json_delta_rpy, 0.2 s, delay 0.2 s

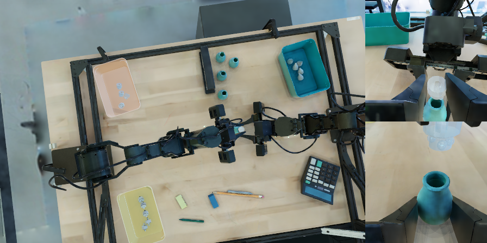R 34 -76 25, 9 88 -47, 99 -10 1, 29. L 34 -62 106, 6 -92 -38, -100 -6 -2, 19. Camera 34 131 1009, 6 -1 -100, -15 -99 0

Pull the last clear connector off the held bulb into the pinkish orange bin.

{"right": {"grip": 0.19}, "left": {"position": {"x": 14.8, "y": 25.6, "z": -0.6}, "rotation": {"roll": 2.4, "pitch": 0.3, "yaw": 4.1}, "grip": 0.08}}
